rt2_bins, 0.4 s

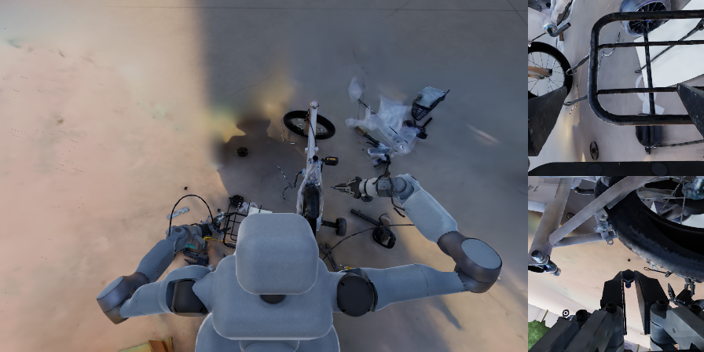R 487 -302 431, 35 66 -67, -93 13 -36, 11. L 421 178 198, 48 -74 -47, -48 22 -85, 91. Camera -134 27 1565, 51 0 -86, 0 -100 1

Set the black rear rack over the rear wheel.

0 129 115 113 115 131 132 255 127 129 128 128 128 128 23
